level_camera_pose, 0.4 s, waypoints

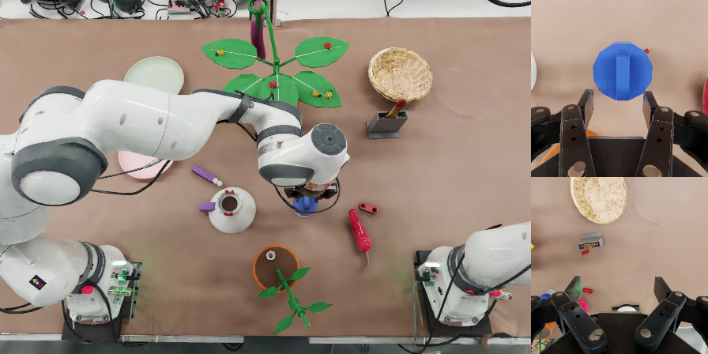R 537 535 616, 2 100 -7, 100 -3 -9, 85. L 112 905 268, -1 100 -2, 100 1 -1, 48. Camera 1053, -1 94 35, 100 1 0
R634634404502600493600497491085 L528726317499600498600501499048

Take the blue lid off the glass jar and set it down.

L530726318500600500600500500048
